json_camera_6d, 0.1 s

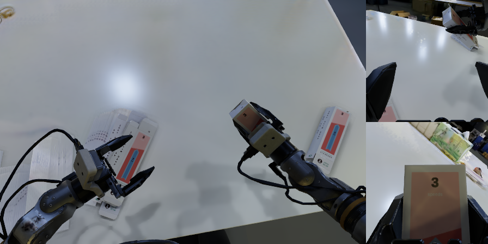R 140 -17 554, -51 -68 52, 66 -70 -26, 49. L -91 65 500, 80 -51 31, 59 69 -41, 81. Camera 653, 0 -41 -91
{"right": {"position": [0.140, -0.017, 0.554], "rotation": [-0.543, -0.216, -0.811, 0.664, -0.703, -0.257], "gripper": 0.049}, "left": {"position": [-0.091, 0.065, 0.500], "rotation": [0.004, -0.511, -0.859, 0.593, 0.693, -0.409], "gripper": 0.081}}

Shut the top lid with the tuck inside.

{"right": {"position": [0.172, -0.018, 0.559], "rotation": [-0.496, -0.418, -0.762, 0.777, -0.604, -0.175], "gripper": 0.037}, "left": {"position": [-0.092, 0.066, 0.503], "rotation": [0.009, -0.523, -0.852, 0.594, 0.688, -0.416], "gripper": 0.082}}
